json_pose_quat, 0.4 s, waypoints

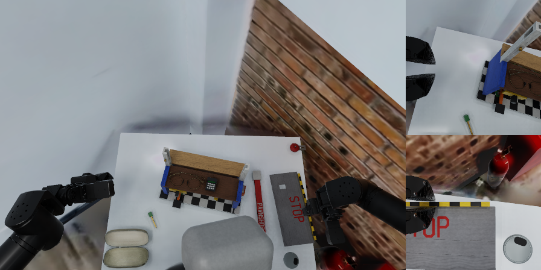R 285 -384 68, 1 -6 -100, -13 99 -6, 8. L 350 349 226, 40 -30 -87, -92 -14 -37, 14. Camera 75 47 1248, 41 -1 -91, 1 -100 2
{"right": {"position": [0.285, -0.384, 0.068], "rotation": [0.003, -0.065, 0.997, -0.030], "gripper": 0.008}, "left": {"position": [0.350, 0.349, 0.226], "rotation": [0.024, -0.711, 0.654, -0.257], "gripper": 0.014}}

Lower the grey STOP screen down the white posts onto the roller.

{"right": {"position": [0.284, -0.386, 0.150], "rotation": [0.059, -0.183, 0.981, -0.011], "gripper": 0.000}, "left": {"gripper": 0.015}}
